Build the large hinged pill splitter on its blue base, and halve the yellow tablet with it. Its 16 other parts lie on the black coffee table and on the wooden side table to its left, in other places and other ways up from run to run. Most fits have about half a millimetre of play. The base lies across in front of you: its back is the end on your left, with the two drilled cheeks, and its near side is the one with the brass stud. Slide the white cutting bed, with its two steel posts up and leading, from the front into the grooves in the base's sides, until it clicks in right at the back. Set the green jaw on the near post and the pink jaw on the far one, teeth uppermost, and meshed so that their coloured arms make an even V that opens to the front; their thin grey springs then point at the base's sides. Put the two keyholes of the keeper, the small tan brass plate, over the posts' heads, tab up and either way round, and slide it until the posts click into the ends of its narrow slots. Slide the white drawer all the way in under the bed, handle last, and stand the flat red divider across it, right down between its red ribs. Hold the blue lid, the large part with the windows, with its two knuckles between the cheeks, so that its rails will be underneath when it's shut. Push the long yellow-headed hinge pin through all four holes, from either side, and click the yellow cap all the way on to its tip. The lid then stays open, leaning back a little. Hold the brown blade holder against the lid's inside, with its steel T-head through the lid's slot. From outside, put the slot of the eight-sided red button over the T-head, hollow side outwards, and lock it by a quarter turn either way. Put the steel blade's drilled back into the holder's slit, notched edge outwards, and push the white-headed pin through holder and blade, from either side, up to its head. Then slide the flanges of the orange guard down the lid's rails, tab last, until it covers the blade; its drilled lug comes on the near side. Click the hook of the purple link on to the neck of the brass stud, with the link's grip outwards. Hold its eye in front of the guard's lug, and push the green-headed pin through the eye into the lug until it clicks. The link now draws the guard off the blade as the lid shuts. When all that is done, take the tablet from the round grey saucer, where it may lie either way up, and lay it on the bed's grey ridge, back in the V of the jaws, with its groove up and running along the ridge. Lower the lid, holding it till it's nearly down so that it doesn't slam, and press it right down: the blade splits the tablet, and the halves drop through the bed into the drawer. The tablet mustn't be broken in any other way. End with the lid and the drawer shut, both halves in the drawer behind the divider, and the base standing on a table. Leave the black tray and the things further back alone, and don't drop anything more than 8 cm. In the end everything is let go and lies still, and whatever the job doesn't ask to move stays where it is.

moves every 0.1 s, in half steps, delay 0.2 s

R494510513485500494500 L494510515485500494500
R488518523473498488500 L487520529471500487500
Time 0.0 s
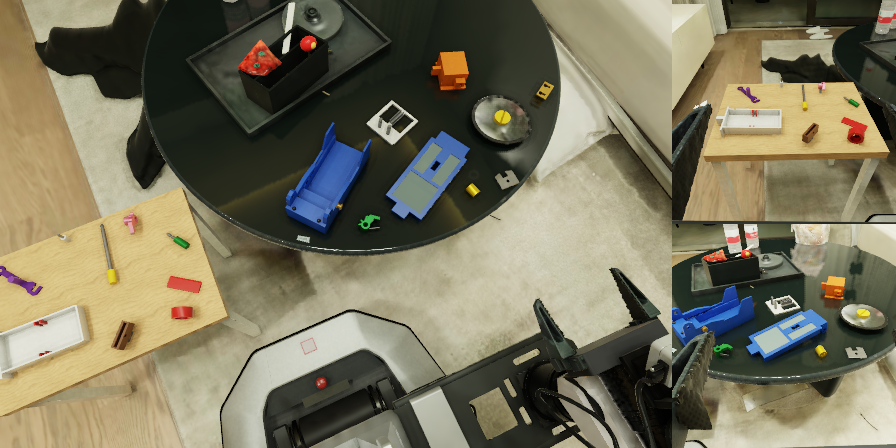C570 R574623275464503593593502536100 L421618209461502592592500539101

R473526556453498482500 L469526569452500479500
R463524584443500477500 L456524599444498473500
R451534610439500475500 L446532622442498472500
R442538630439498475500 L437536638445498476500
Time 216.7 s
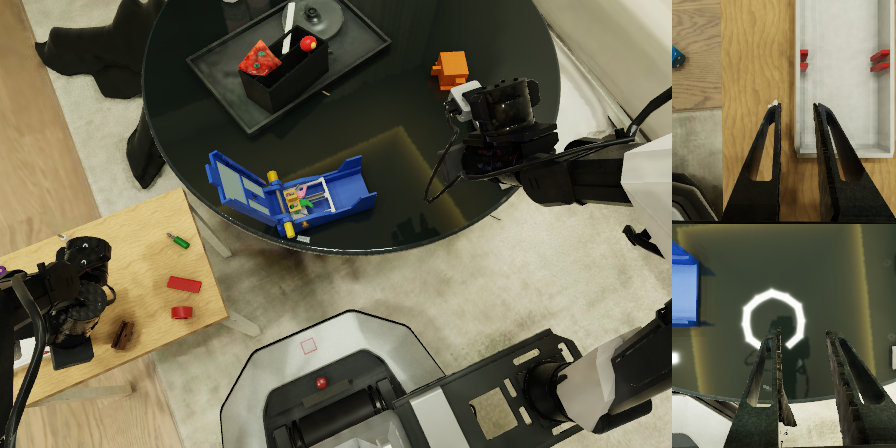C570 R549649335478581555593500537024 L387676259440576475461500592020

L491516491
L493514495
L493514497
L491516496500500500500
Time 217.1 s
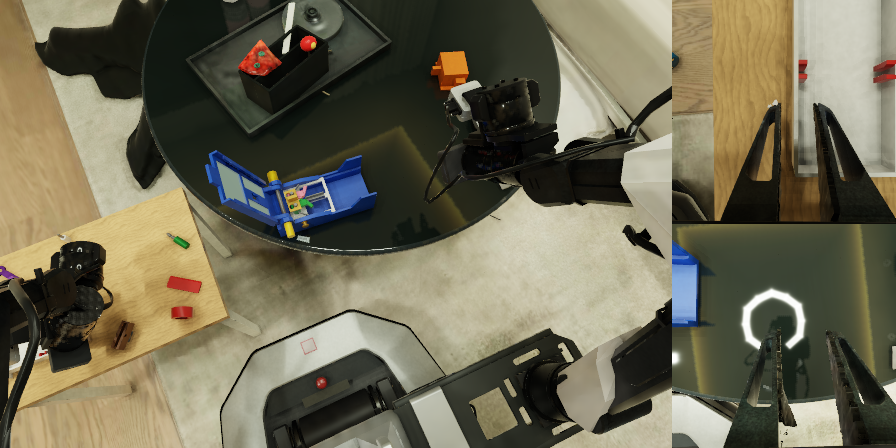C570 R549649335478581555593500537024 L385679259440576476461499592020

L490516493
L492516492500500500500
L492514494
L495510496
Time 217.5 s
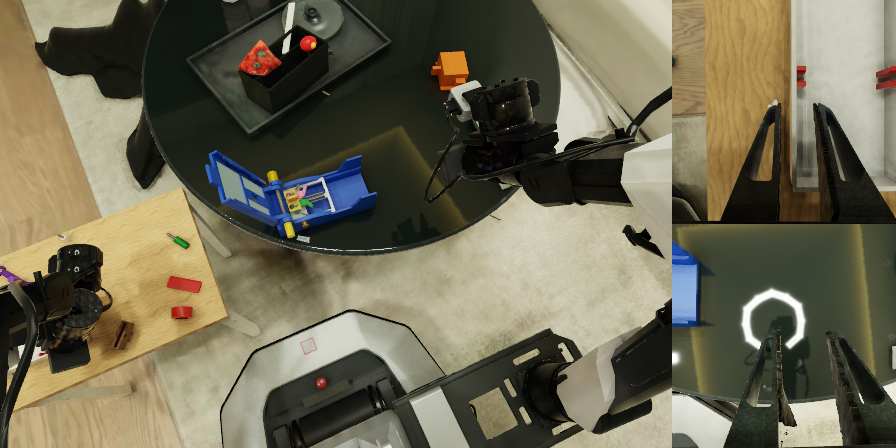C570 R549649335478581555593500537024 L383681258440576477461497592020

L499504497
hold
hold
hold
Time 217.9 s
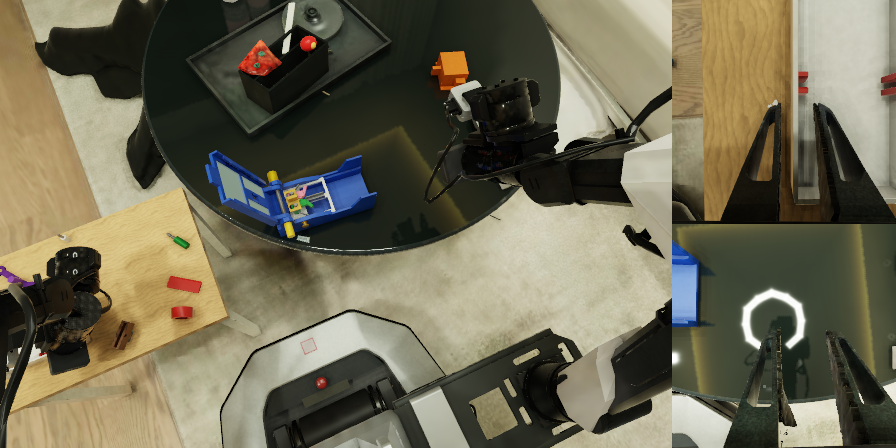C570 R549649335478581555593500537024 L382682258440576476461498592020

hold
hold
L501502498500500500480
L501502498500500500480
L500502500502500501492
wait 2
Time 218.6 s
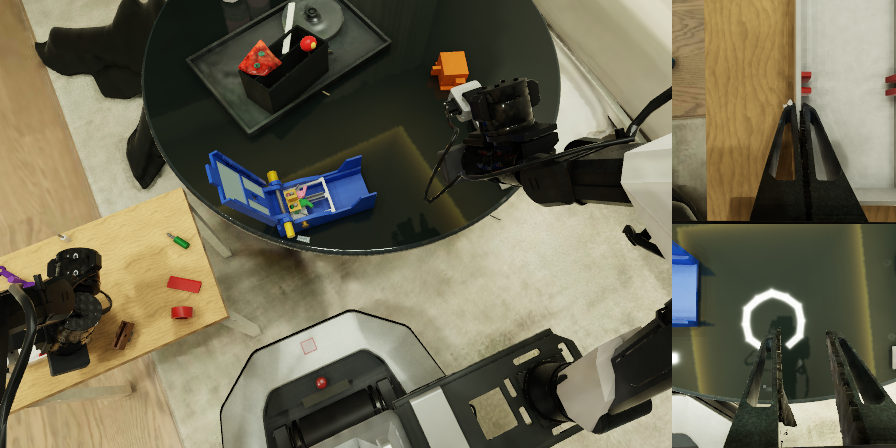C570 R549649335478581555593500537024 L383682257440576476461498592003

hold
hold
hold
hold
hold
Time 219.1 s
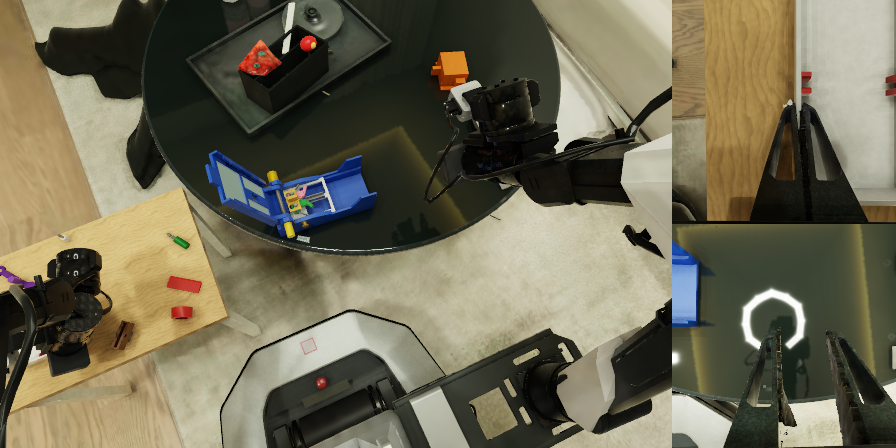C570 R549649335478581555593500537024 L383682257440576476461498592003

R474494510495504511540 L499486502
R448486523489510519540 L499474502
R413468538484516532540 L525452518497518497498
R389456543478520540528 L550432535496534494498
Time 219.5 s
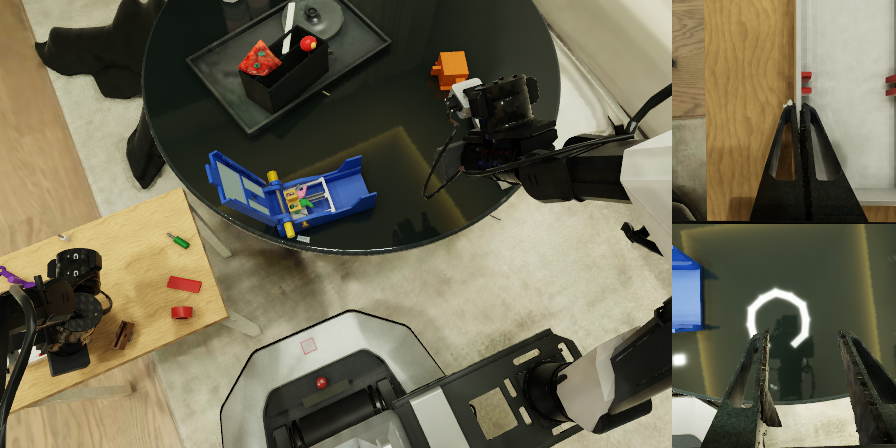C570 R547648336477581554594505533048 L383682257440576476461498592003

R380448539474522543515 L569432572504550491498
R379446532472524542500 L576444595509562489498
R377444516467524540500 L554462620524558491498
R377442507464524541500 L533468637532552492498
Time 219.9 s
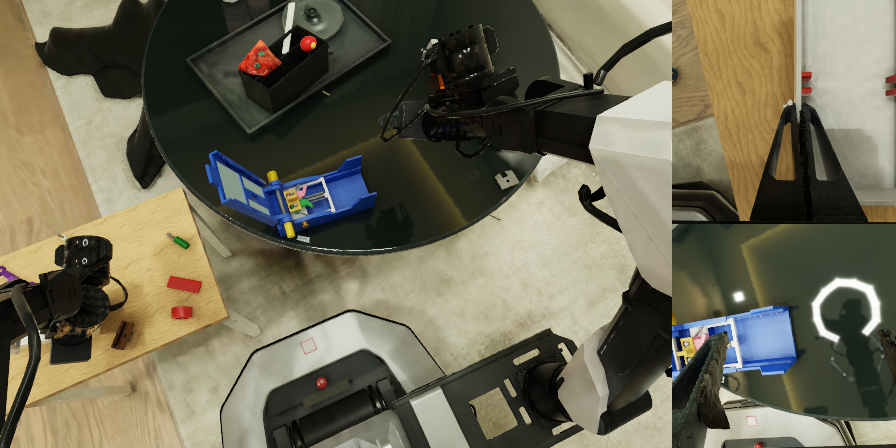C570 R527639343462581546592536512085 L392673265440579490487503599003

R379444492461524539500 L503466641533546495498
R383448483458524536500 L486460640531542499498
R415476489475512522500 L481448636526544505498
R449504501491500509500 L485440631522548510498
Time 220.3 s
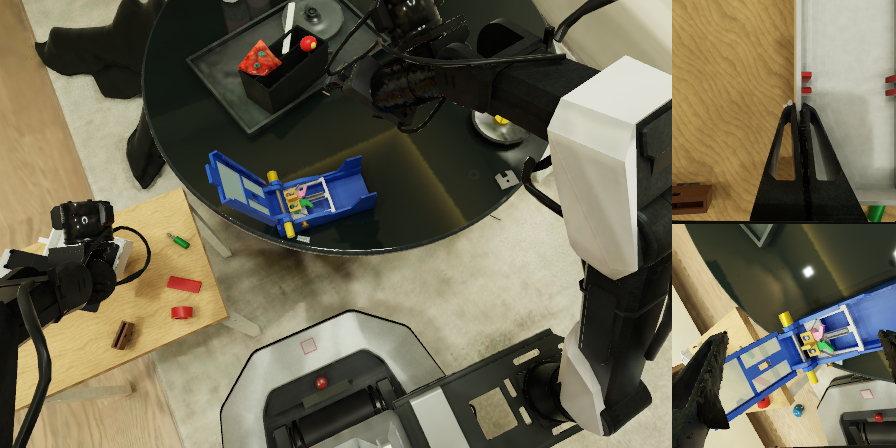C570 R505626344447578533577561480085 L398666293448581528526484595003

R478516499 L498422628521554518498
R493510501 L507410623520556524498
R496502498 L529402611517560531498
R496498498 L547398602514562537498
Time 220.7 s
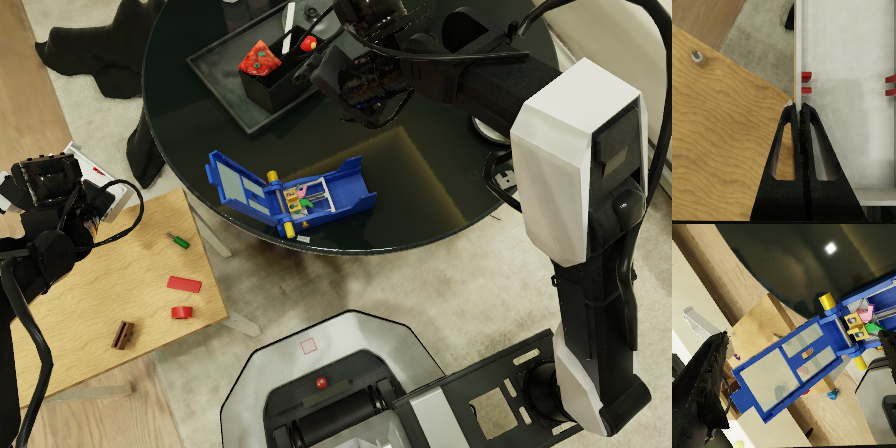C570 R495626343443577528572564473085 L398654321459570559567478571003

R496498498 L568398587513562541498
R496498498 L581396578513562545498
L598406561509558548498
L608414548509554550498
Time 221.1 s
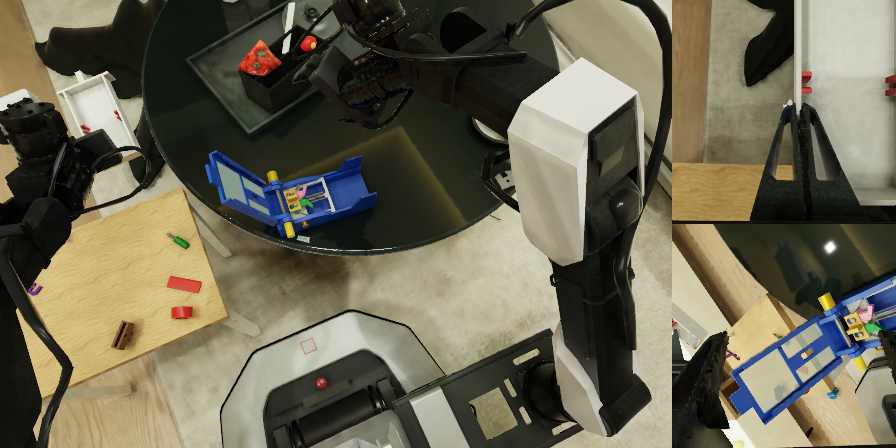C570 R495626343443577528572564473085 L406637337471556577593496538003

L628430533508550547498
L637442521506546546498
L644460507504540541498
L645472499503534537498
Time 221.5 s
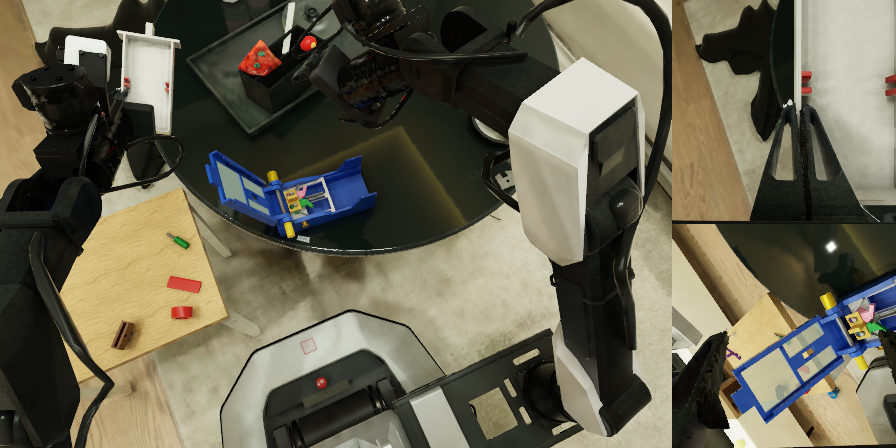C570 R495626343442577528572564473085 L428623346484545588595531501003

L641494484500528530498
L638506474497524527498
L632532460494518524498
L629542452494512519498
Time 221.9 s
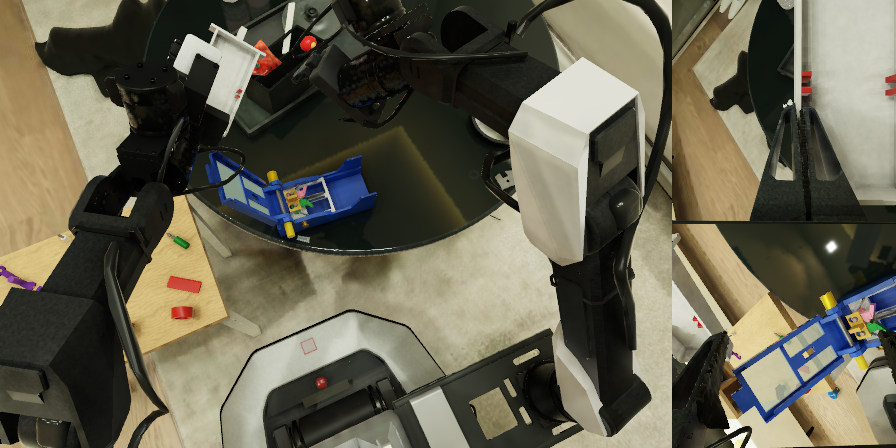C570 R495626343442577528572564473085 L455621345493542591582554481003

L602540453492508512498
L575530459493504506498
L534508478
L508490492
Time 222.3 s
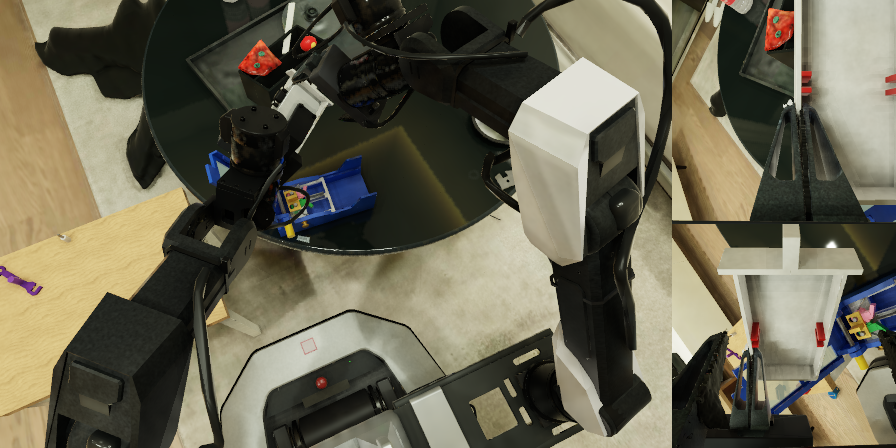C570 R495626343442577528572564473085 L478631337495547588572563471003

L497482501
L496482500
L496482500
L496484500
L497486501
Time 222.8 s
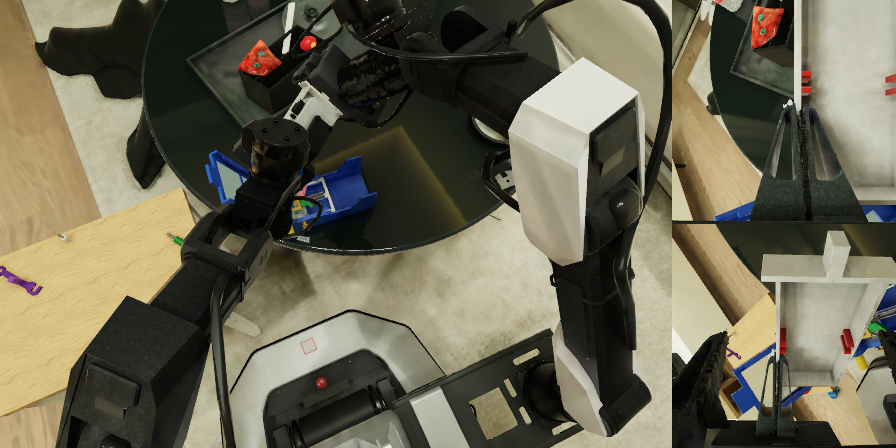C570 R495626343442577528572564473085 L480633335495548588572563470003

L500492500
hold
hold
hold
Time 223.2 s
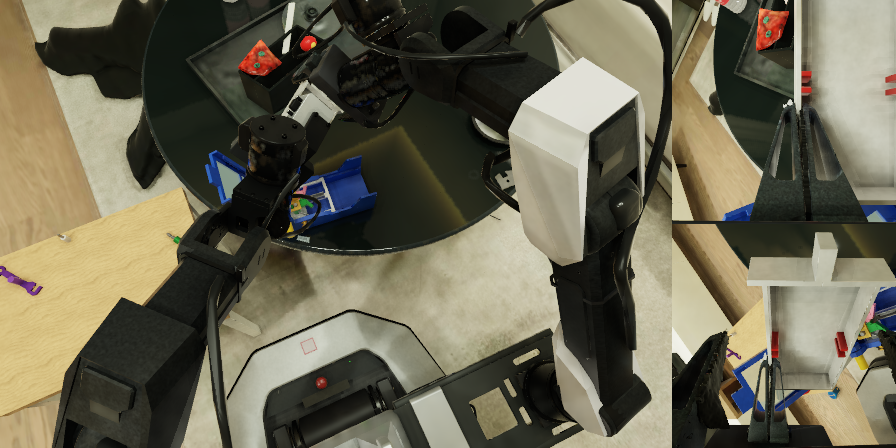C570 R495626343442577528572564473085 L480631335495547588572563471003

hold
R497516503501502498500
R493528506
R494534504497502497500
R497528503
R497522503
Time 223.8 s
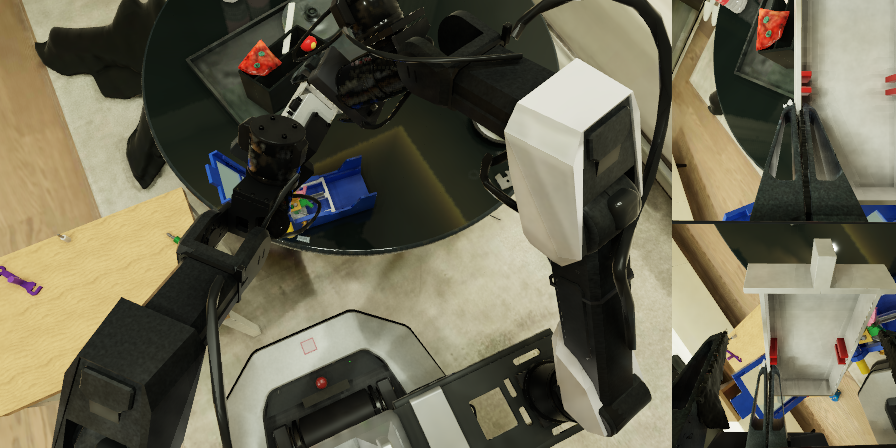C570 R494628344442576529571564472085 L480631335495547588572563471003

R496518505
R494518504
R495522502499502497500
R495524502
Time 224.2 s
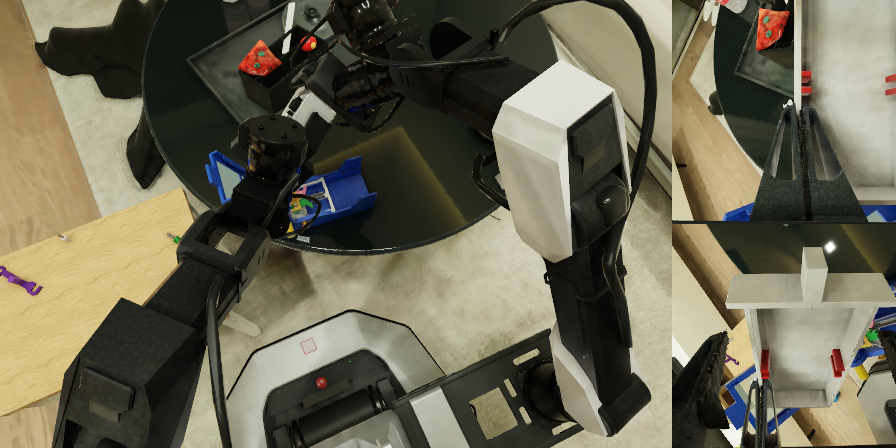C570 R494631345443577528572564472085 L480631335495547588572563471003

R495520502
R497514501
R500510500
R500506500
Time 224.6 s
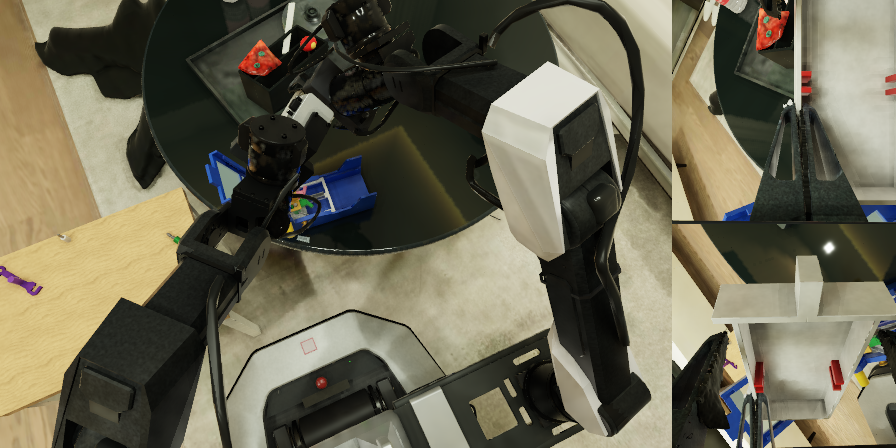C570 R493634345444577528572563471085 L480631335495547588572563471003

R500504500
R500504500
R500506500
hold
R500502500500502500469
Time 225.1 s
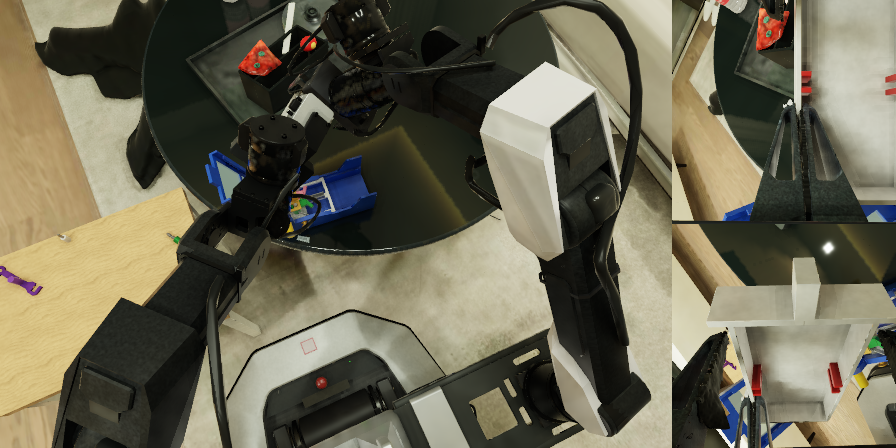C570 R493634345444578529572563471085 L480631335495547588572563471003

R500502500500502500469
R501500498500500500482
R503500499500500500488
R503500499500500500488
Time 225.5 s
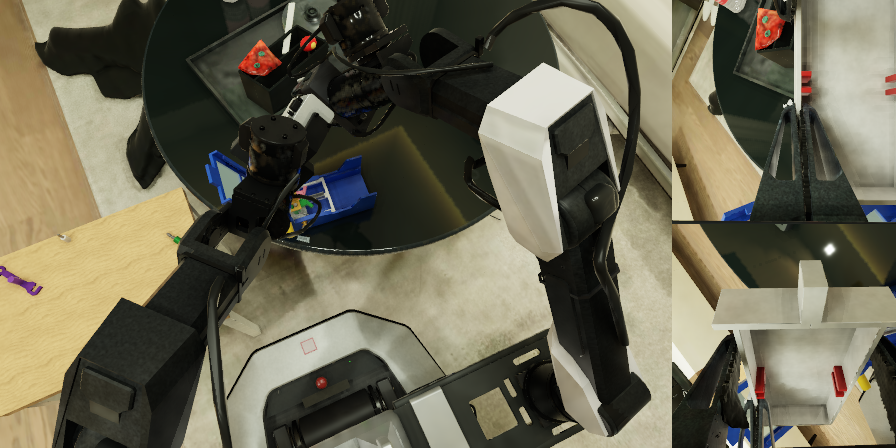C570 R492634345444577529572563471067 L480631335495547588572563471003

R502502501498500499488
hold
hold
hold
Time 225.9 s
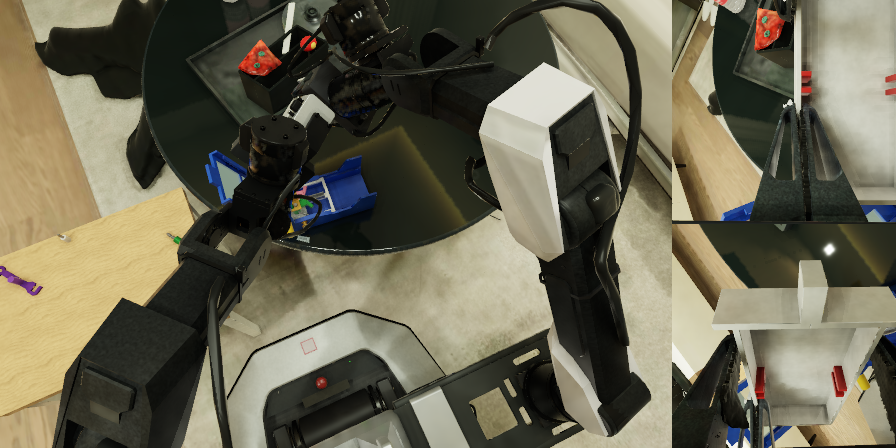C570 R492634345444577529572563471067 L480631335495547588572563471003

hold
L497500501502500501514
L497500501502500501508
hold
R497496501
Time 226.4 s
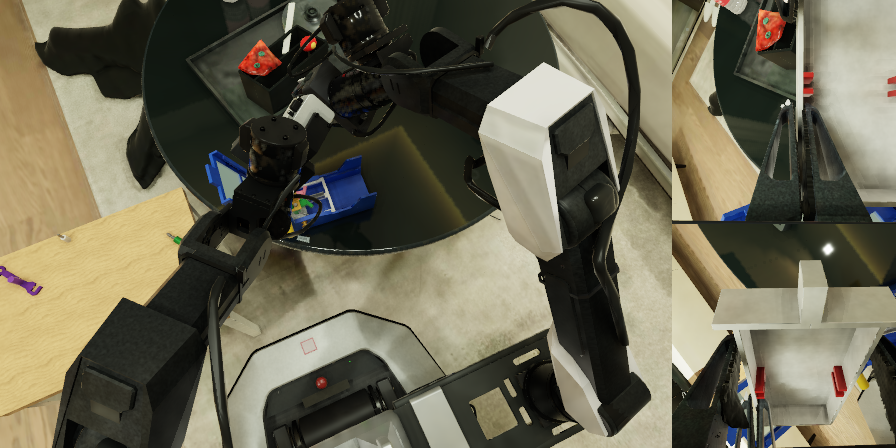C570 R493635345444578528572562470067 L480631335495546589572563472012

hold
hold
L501496487
L504488476
L506482472
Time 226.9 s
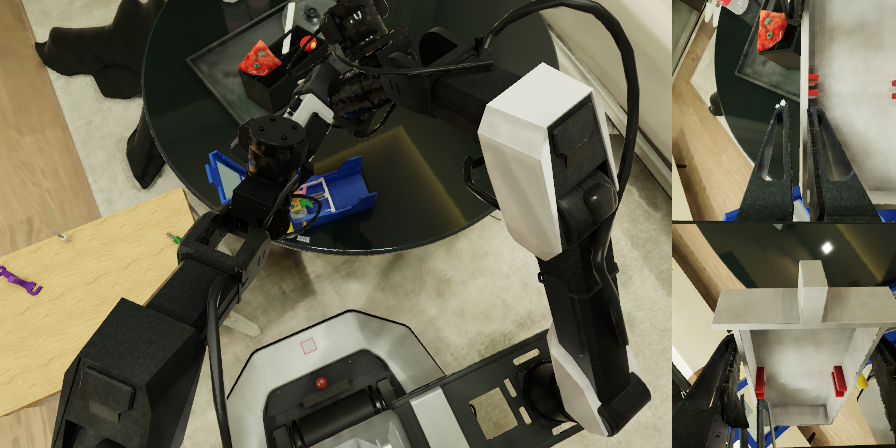C570 R492635345444578528572563470067 L480630335495546589572563472011

L507484475
L507490479
L506494487
L508504486
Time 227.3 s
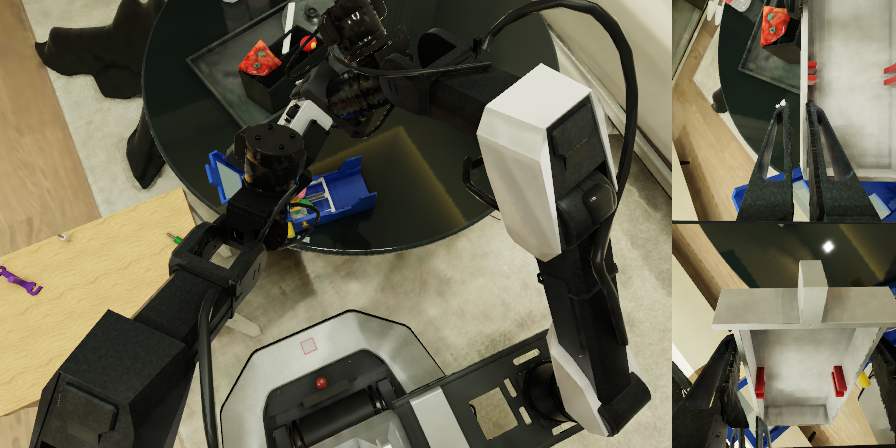C570 R492635345444578528572563470067 L479627331494546589572564472011

L509508484
L510504483
L509500484
L508502486
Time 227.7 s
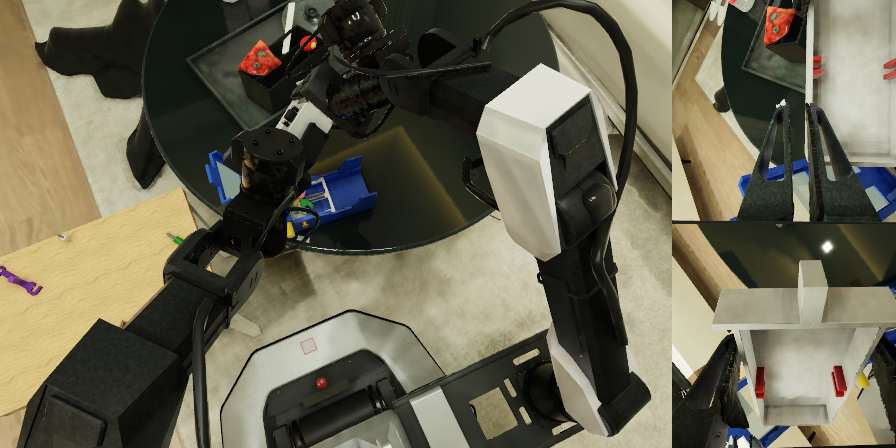C570 R492635345444578528572562470067 L479626328494545589572564473011

L506506492
L507510494
L508510497
L508510497
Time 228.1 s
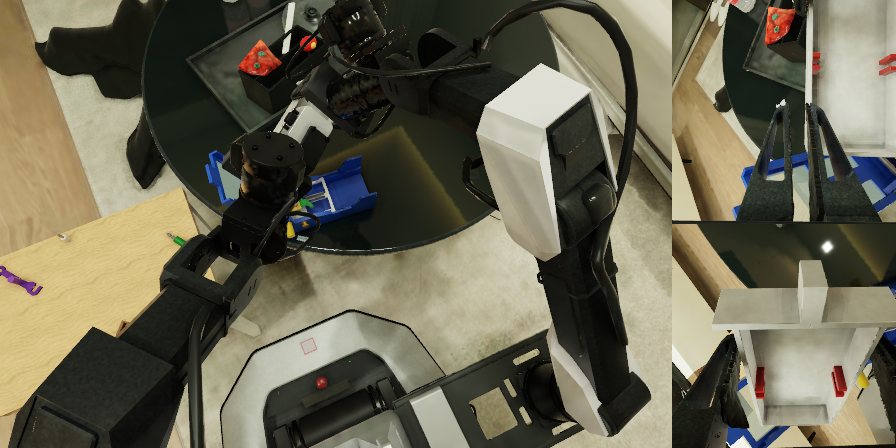C570 R492635345444578528572562470067 L480624327494545589572564473011

L507510499
L505510498
L505510498
L503506499
L503504499
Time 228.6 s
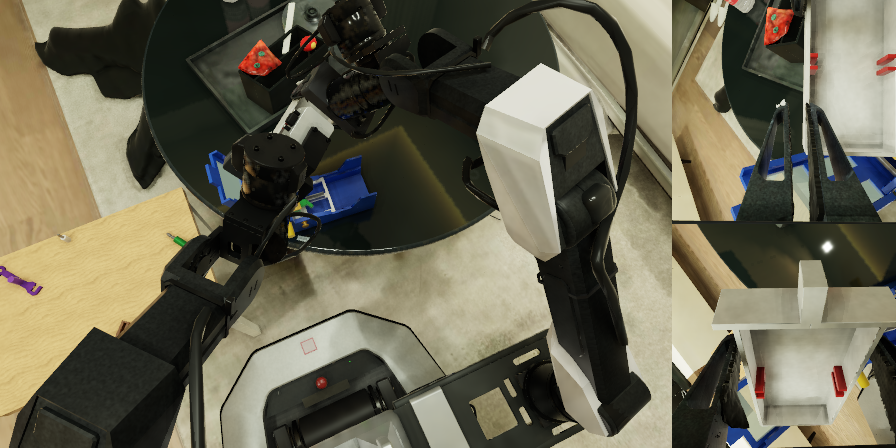C570 R492635345444578528572562470067 L480624326494545589572563473011

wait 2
R529500517498506499490 L472490499497496497500
R557502534495510496490 L443478496496490494500
R601516549486524492490 L397466490493482490500
R623526553480532491490 L368454483494478484500
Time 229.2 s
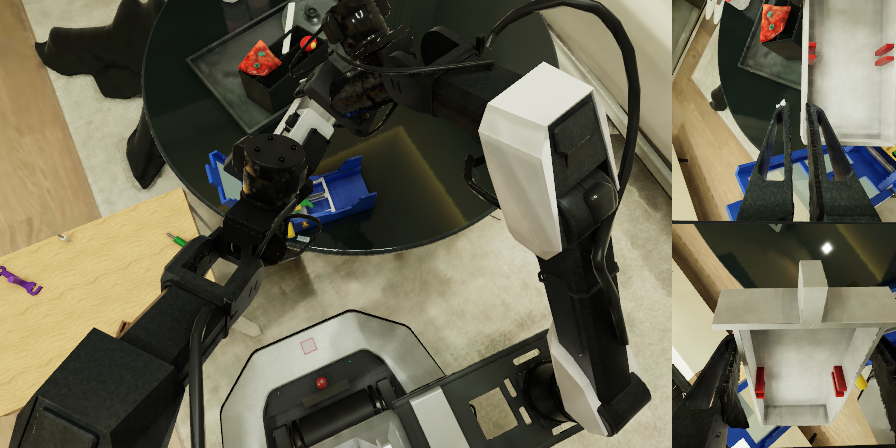C570 R495635347446579529572561468067 L479625326494547588573562472011

R636542547474538489490 L356460473495476482500
R638552539471540487490 L358472465492474483500
R629576516465540485490 L363490454490474483500
R622590502459542484490 L365496449491474481500
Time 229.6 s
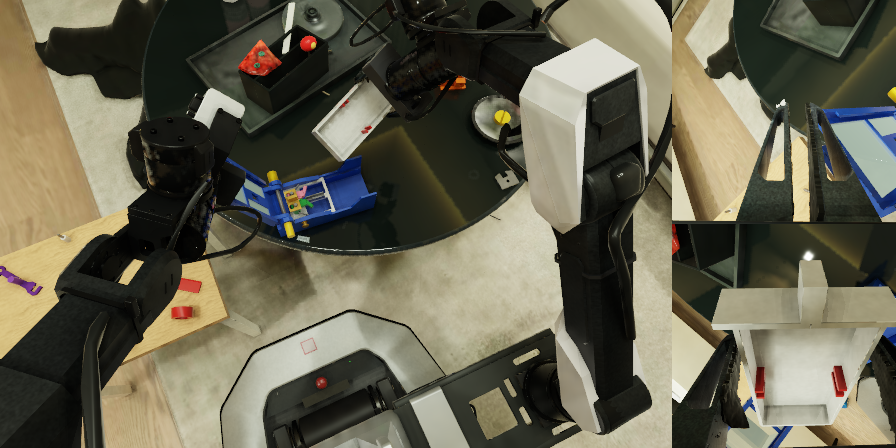C570 R519641355458586527567550444067 L455619322487552584583552480011

R602608477455544484490 L367506439489472480500
R583620465453544482490 L370514433489470480500
R552626451456538481490 L379528427490468478500
R526630441460532482490 L384536422490468478500
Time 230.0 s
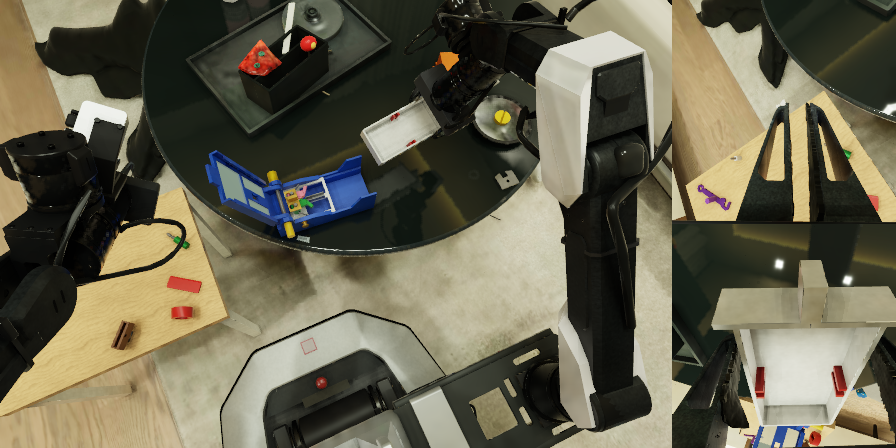C570 R542658355474596512548524416067 L430619312481561577592538493011

R502598455474516489490 L395546416490468478500
R490564474489502495490 L401552412491468476500
R491526491 L412562406491468476500
R494504499 L419566401492466474500
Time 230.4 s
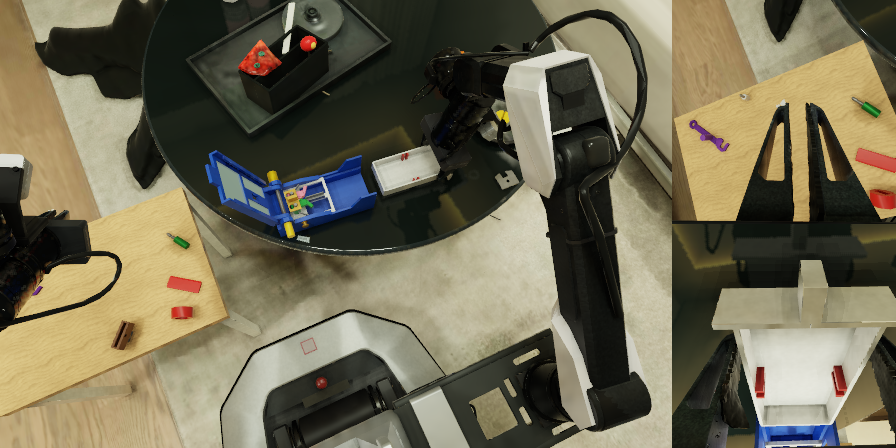C570 R547680346484599494532499405067 L409628297476570568597522512011

L433572396492466474500
L438574394492466474500
L458564411492474479500
L474554431493480486500
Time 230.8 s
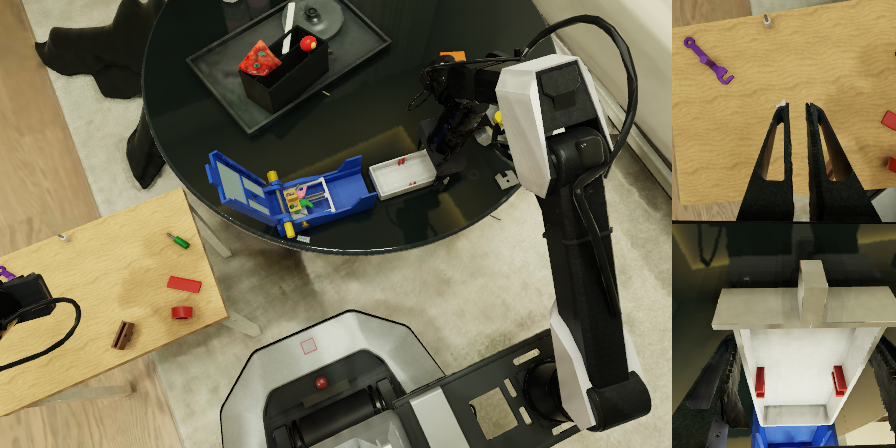C570 R546682345484599493533499405067 L394641278475578558594506533011

L489526467499490493500
L495508487
hold
hold
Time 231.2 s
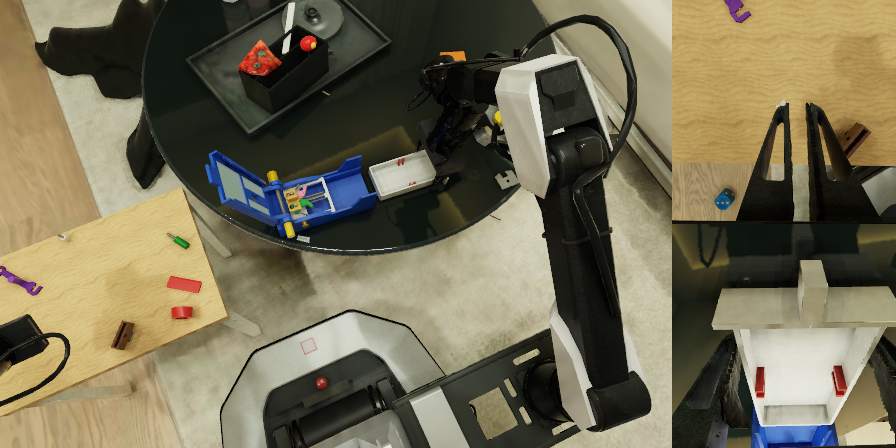C570 R546682345484599493533499406067 L390651266476582552590499543011

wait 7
R493494501502500501490
R486486502504500500490
R484484502
R484486502
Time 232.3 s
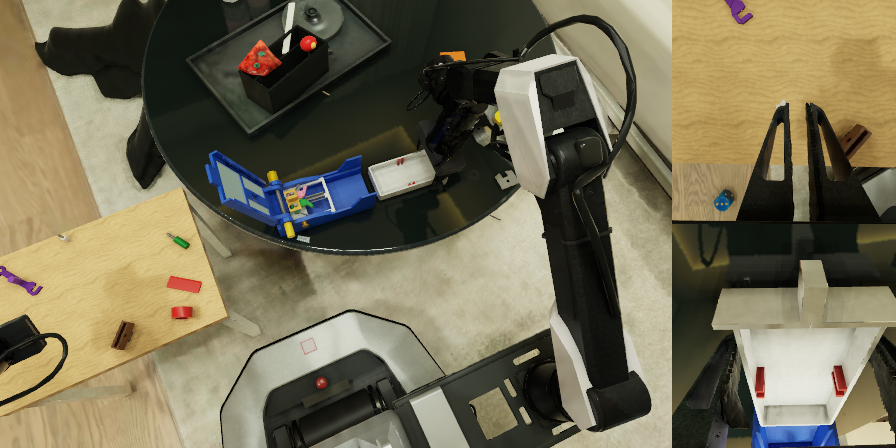C570 R546681345485599494532499405067 L390650266476582552590498544011

R491492500
R496498500
hold
hold
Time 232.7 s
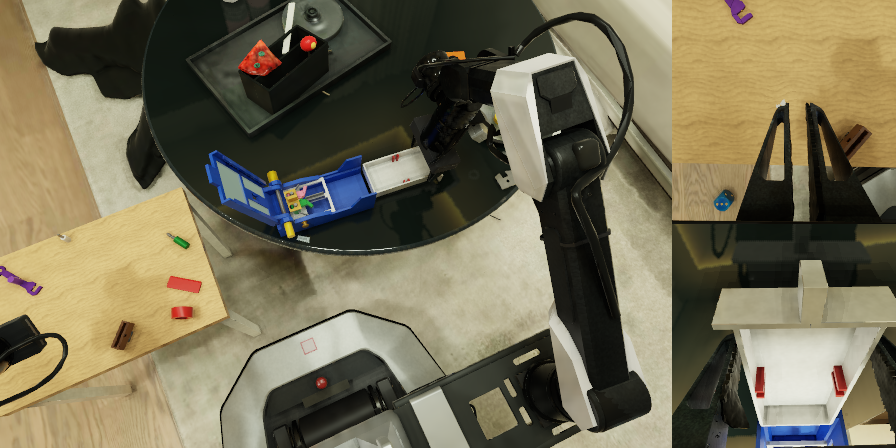C570 R543679346484599496533501406067 L390650266476582552590498544011

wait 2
R502506495
R504510491
R504510486496500498490
R503504493
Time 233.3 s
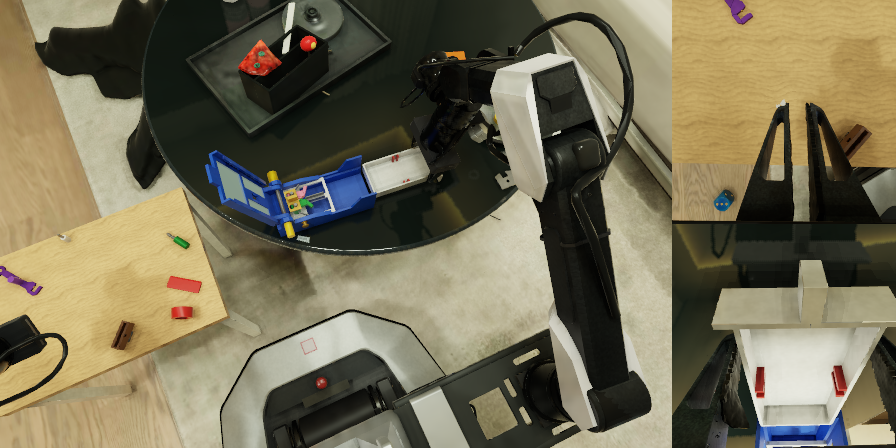C570 R543680346484599496533501406067 L390650266476582552590498544011

hold
hold
hold
R495502498501500503490
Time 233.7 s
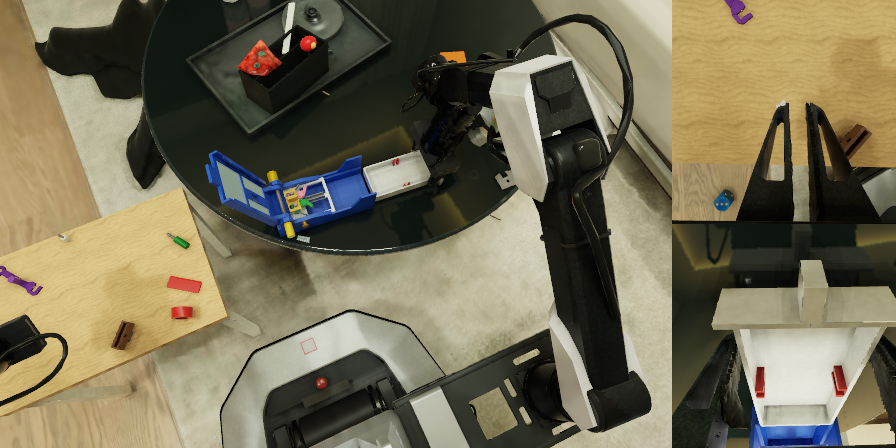C570 R543681345485599495533500405067 L390650266476582552590498544011

R491504496499500506490
R489504495
R486500496
R485502495
R483504495
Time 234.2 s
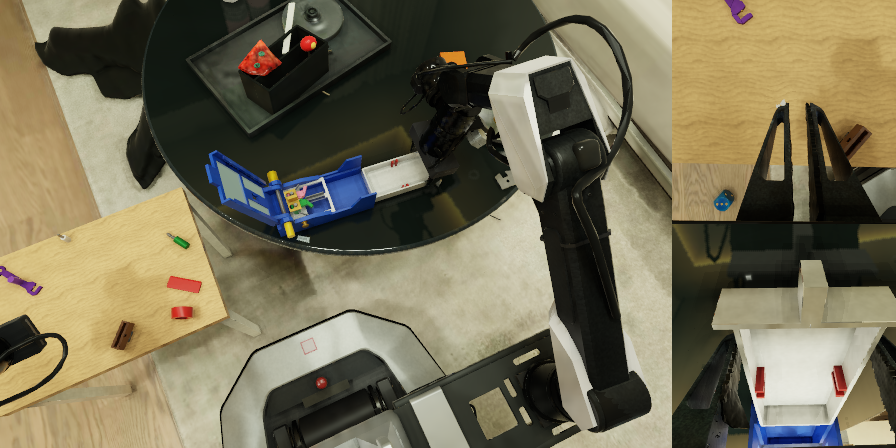C570 R542681344483598494532500405067 L390650266476582552590498544011

R486504496
R486504496
R486504496500500500490
R488502497
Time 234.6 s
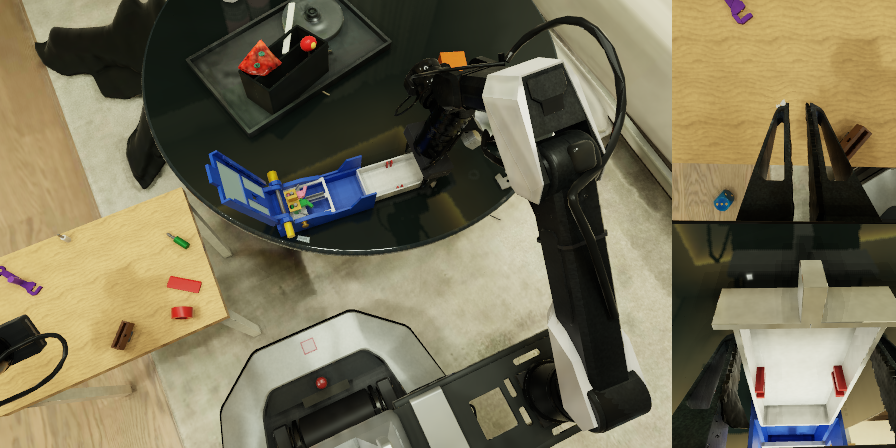C570 R540681343483598495532501405067 L390650266476582552590498544011

R492502499
hold
hold
hold
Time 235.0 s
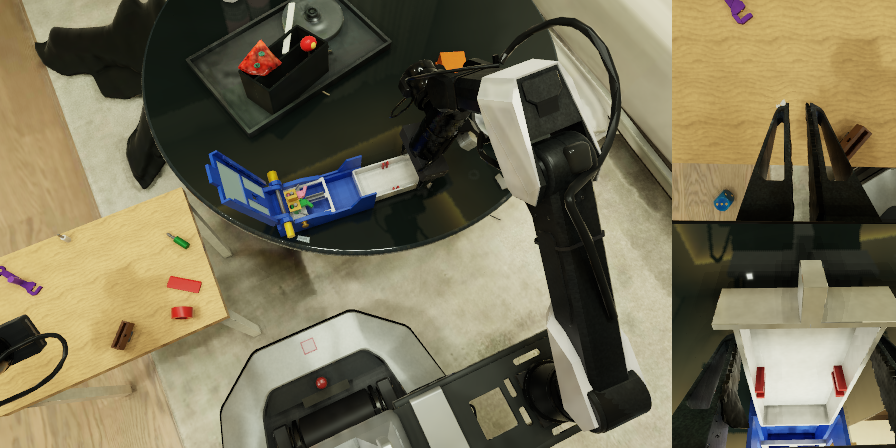C570 R538681343483598495533501405067 L390650266476582552590498544011

R489504495
R480506487497500501490
R470504489
R467502490
R469502491
R473502492
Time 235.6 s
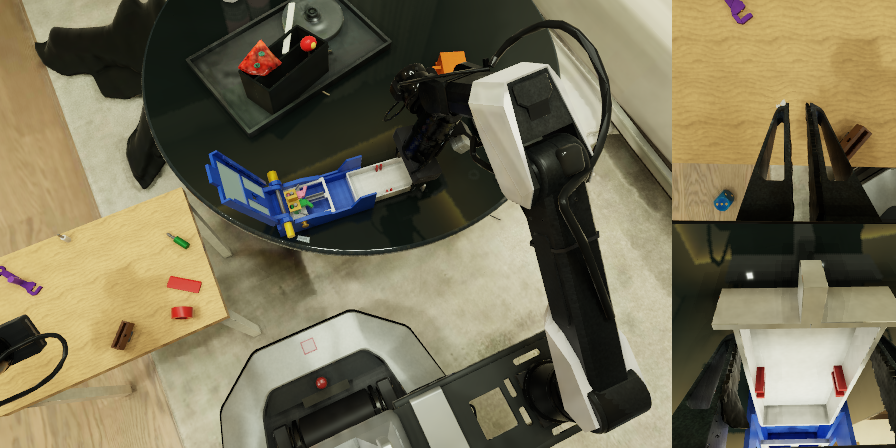C570 R534682342483598495532500405067 L390650266476582552590498544011

R474502490
R474502489
R471502487
R471502487
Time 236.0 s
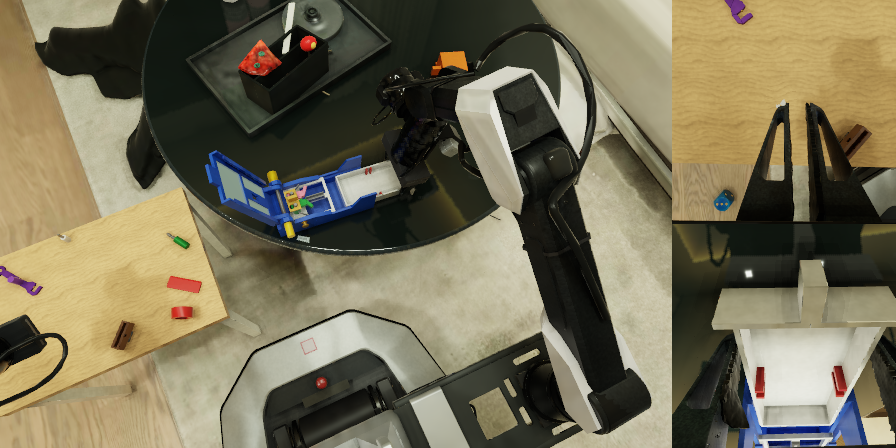C570 R529682340483598494532500405067 L390650266476582552590498544011

R473500488
R484502493
R486502496
R487502494
